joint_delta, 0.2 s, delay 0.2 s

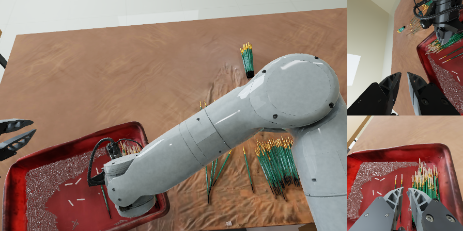R joints -163 94 156 -108 167 -18 -54, 319 188 102, 43 31 -85, 27 -94 -20, 13. L joints 142 -24 -162 -116 -20 -16 -64, 377 337 296, 64 -54 -55, -63 4 -77, 13. Camera 97 47 751, 51 -7 -86, -14 -99 0

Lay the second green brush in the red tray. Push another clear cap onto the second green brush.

done
